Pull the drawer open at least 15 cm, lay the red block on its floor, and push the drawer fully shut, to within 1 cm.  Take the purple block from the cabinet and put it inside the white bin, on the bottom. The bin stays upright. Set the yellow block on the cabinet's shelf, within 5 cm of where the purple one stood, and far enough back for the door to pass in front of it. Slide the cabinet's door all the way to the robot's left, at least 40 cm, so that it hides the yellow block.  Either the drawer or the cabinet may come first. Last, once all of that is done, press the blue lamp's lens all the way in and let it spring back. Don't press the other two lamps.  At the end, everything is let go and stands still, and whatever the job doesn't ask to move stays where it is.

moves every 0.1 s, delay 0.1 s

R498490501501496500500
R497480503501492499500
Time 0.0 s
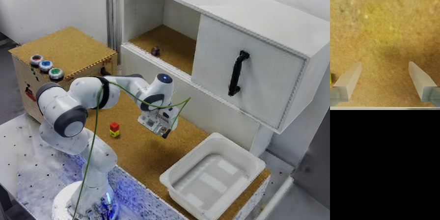C540 R510801568493599510580512441080e426703489

R487474511502488499500
R477471519502485499500
R466473527503482499500
R459476532504481499500
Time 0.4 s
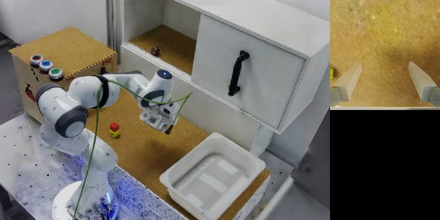C540 R507796572493599509587511452080e427704487

R455478533505481499500
R455480532505481499500
R455480531505481499500
R455480531505481500500
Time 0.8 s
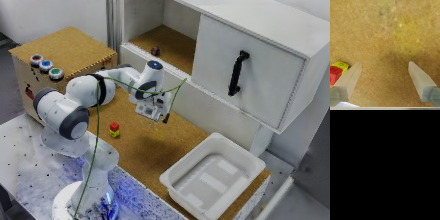C540 R496792582493599510595510469080e428705484

R455480531505481500500
R455480531504481500500
R456480530504481500500
R456480530504481500500
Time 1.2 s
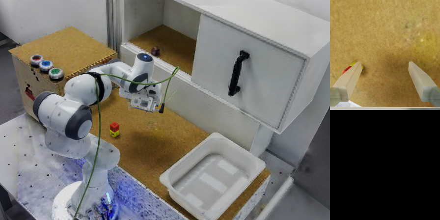C540 R485788592492599511599509487080e430705483

R456481531504481501500
R457482531504481501500
R458483532503481501500
R458484534503481501500
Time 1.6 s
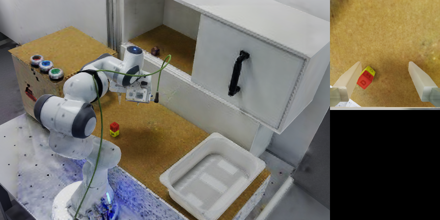C540 R473784600492599513600507506080e432705482

R459486536502481501500
R459487538502481501500
R460487539502481501500
R460487540502481501500
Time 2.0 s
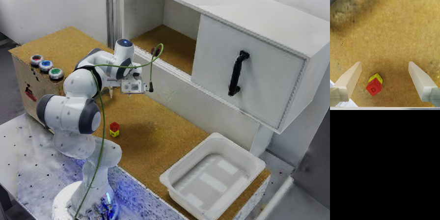C540 R462780608491599514597506524080e435703485

R460487540502481501500
R460487540502481501500
R460488540502481501500
R459488540502481502500
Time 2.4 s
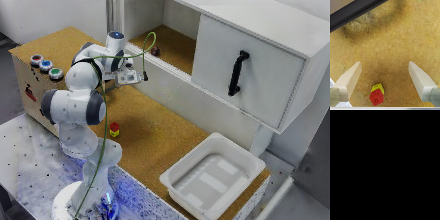C540 R452777617490599514592504540080e438701490

R459487541502481502500
R459487541502481502500
R459487541502481501500
R458488540502481501500
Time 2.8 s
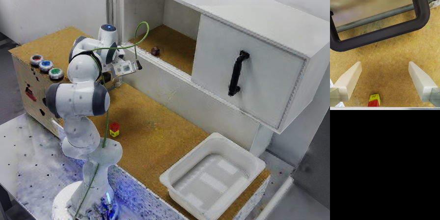C540 R440774628488598514581502558080e440698500

R459488539502481501500
R461496537502483502500
R463503535502484502500
R471520528501489502500
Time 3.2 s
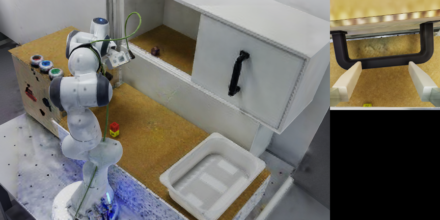C540 R430772637487598514570499571080e441697509

R477533521501493502500
R485543513500497502500
R491547506500498503500
R494536501
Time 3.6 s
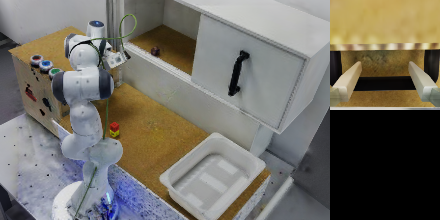C540 R426783642487598513566499575080e441697516

R499527496
R502520492
R507511488
R512505484
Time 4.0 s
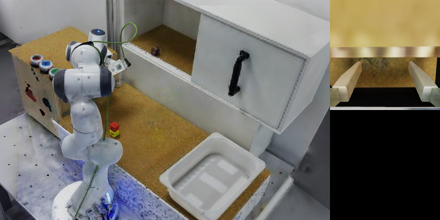C540 R427792641486598512566500575080e442697518

R517499480
R520494476
R527492468
R534492460
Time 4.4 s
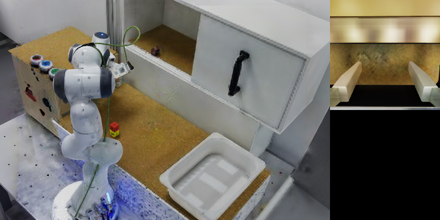C540 R430793639485598511566501576080e442697517

R534493460
R537493456
R537494454
R538494453
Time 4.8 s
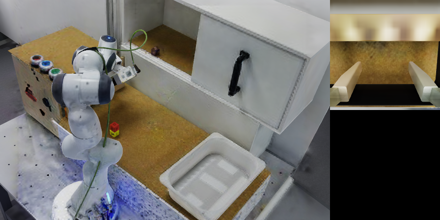C540 R441793630485598512566501575080e443697508

R529494461
R527494462
R524494465
R523495467
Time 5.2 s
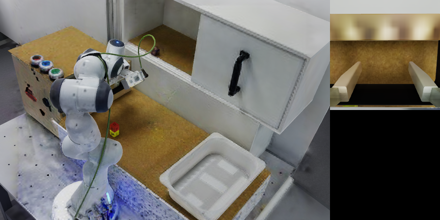C540 R450793622484598513566501575080e442698501

R521495469
R519496471
R515496475
R513496477
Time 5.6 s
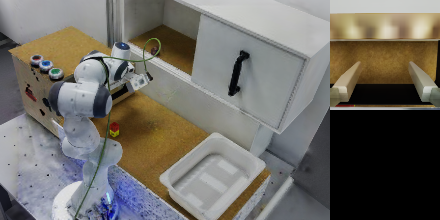C540 R455792618483598513566502575080e442699497

R511496478
R511496479
R511496479
R512496478
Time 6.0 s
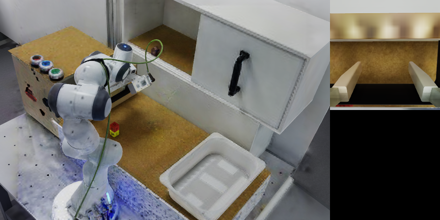C540 R457792616483598513566501575080e442699495

R511496479
R509496481
R507496483
R505496484
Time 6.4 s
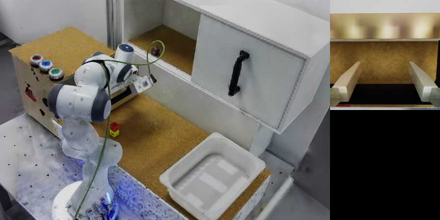C540 R459792614483598513566502575080e442700493

R504496485
R504496487
R503497489
R503498490
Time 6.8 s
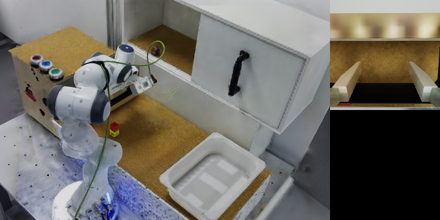C540 R459792613483598513566501575080e442700492

R503498491
R503498492
R503498492
R497494497
R490489503
R490477503499500498500
R490465504498501497500
R493449501497502495500
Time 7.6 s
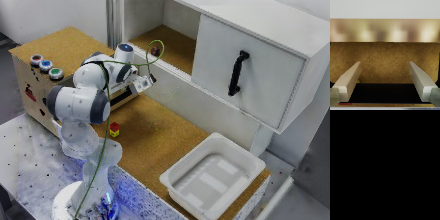C540 R458789613484598512565502576080e441700492

R497438498496502494500
R501444487496502493500
R504454477497502494500
R507472464497503494500
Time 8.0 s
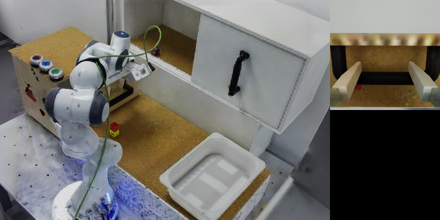C540 R457774611489599508565502576080e440701489

R508486455496503494500
R508494450496503494500
R504499462498502495500
R503503461499502495500
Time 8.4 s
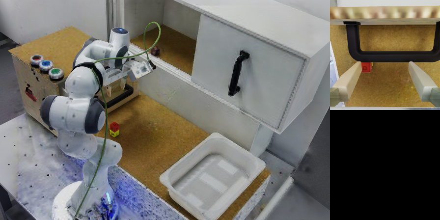C540 R461771599493600503566503575080e438705481

R503506458498502494500
R504508453498503494500
R503518455499503494500
R501527460500502495500
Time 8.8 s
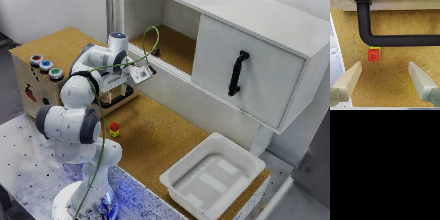C540 R462773588496600499567503574080e435709473

R499527469501502496500
R497532479501501497500
R498532489502501497500
R498531495503501497500
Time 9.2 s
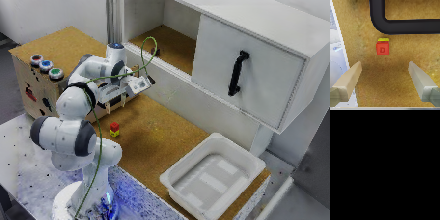C540 R462782580497600497568504574080e433714467

R498527497503501497500
R498521498503501497500
R498513499503501497500
R498509500503501497500
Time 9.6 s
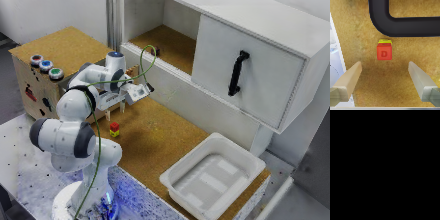C540 R461791579498600497567504574080e432714466

R498507500503501497500
R498507501503501497500
R498507501503502497500
R498507501503502498500
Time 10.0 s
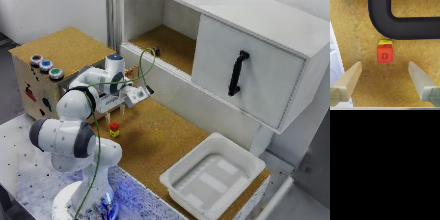C540 R461794579498600497567503574080e432714466

R498507501503502498500
R498504501503501498500
R498502501503501498500
R498499502503501498500
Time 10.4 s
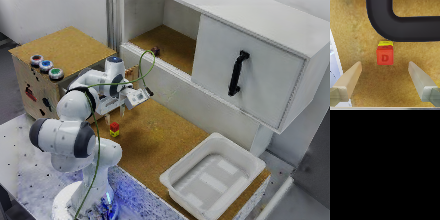C540 R461796579498600497568503574080e432714466

R498498502503501498500
R498497502503501498500
R498497502503501498500
R498497502503501498500
R498497502503501498500
R498497502503501498500
R498498501503501498500
R498498500
